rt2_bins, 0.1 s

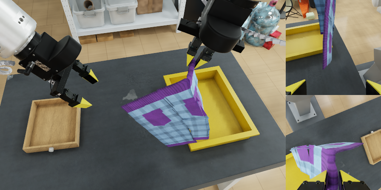R 506 -105 490, 0 26 -97, 42 88 23, 11. L 527 152 409, -18 -59 -78, -96 26 3, 71. Camera 166 82 862, 58 -11 -81, -19 -98 0

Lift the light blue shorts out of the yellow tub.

0 128 128 128 128 128 128 255 128 128 128 128 128 128 43
